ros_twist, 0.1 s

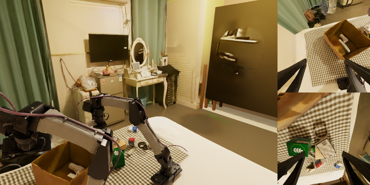R 407 -58 180, 12 -2 -99, 97 -22 12, 89. L 230 340 361, 65 -6 -76, -25 -96 -13, 90. Camera -439 409 772, 68 -66 -32, -69 -72 0

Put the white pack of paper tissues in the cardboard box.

right_twist: {linear: {x: 0.028, y: -0.077, z: -0.038}, angular: {x: 0.05, y: -0.01, z: 0.44}}
right_gripper: {position: 0.089}
left_twist: {linear: {x: 0.000, y: 0.000, z: 0.000}, angular: {x: 0.00, y: 0.00, z: 0.00}}
left_gripper: {position: 0.090}
